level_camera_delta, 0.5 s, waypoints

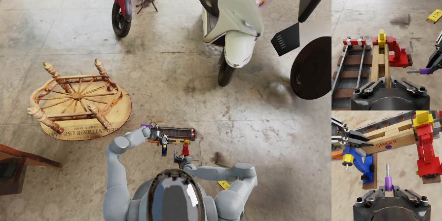R 65 1452 328, -30 80 52, 92 38 -6, 15. L 33 1425 444, 71 70 -4, -6 0 -100, 11. Camera 1541, -1 88 47, 100 1 0

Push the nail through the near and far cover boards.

R501506510500501501485 L500500500500500500489
